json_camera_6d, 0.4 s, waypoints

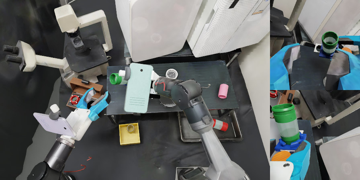R -9 -39 716, -52 -21 83, 14 -98 -15, 63. L -134 11 672, 39 -78 49, 82 4 -58, 58. Camera 910, 0 -40 -92
{"right": {"position": [-0.009, -0.039, 0.716], "rotation": [-0.844, -0.038, -0.534, 0.142, -0.978, -0.154], "gripper": 0.063}, "left": {"position": [-0.134, 0.011, 0.672], "rotation": [-0.430, -0.624, -0.653, 0.815, 0.043, -0.578], "gripper": 0.058}}

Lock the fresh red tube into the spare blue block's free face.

{"right": {"position": [-0.009, -0.039, 0.716], "rotation": [-0.844, -0.038, -0.534, 0.142, -0.978, -0.154], "gripper": 0.022}, "left": {"position": [-0.241, 0.053, 0.766], "rotation": [-0.123, -0.783, -0.610, 0.968, 0.040, -0.246], "gripper": 0.058}}
